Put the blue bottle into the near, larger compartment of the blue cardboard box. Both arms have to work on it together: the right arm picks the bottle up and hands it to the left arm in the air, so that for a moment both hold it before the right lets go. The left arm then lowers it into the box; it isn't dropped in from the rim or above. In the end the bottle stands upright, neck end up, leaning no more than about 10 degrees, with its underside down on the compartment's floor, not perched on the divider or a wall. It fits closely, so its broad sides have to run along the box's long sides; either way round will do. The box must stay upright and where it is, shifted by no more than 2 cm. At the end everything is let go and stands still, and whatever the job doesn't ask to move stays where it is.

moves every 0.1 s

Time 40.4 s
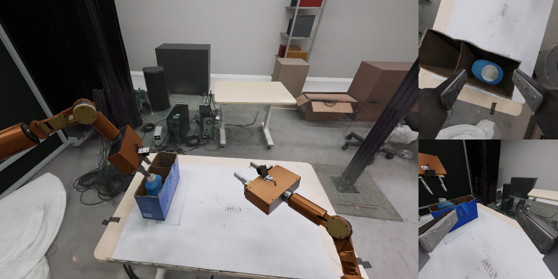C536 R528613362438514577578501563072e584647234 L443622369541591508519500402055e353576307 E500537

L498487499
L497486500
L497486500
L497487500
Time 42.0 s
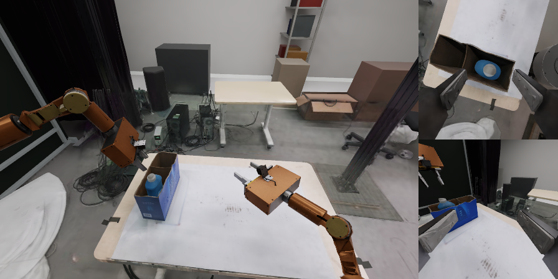C536 R528613362438514577578501563072e584647234 L441615369541591508519500402055e352573308 E500537

hold
hold
hold
hold
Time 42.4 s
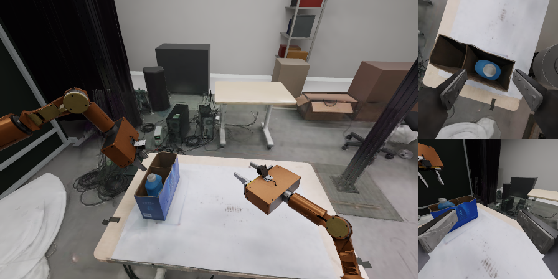C536 R528613362438514577578501563072e584647234 L441615369542591508519500402055e352573308 E500537

done
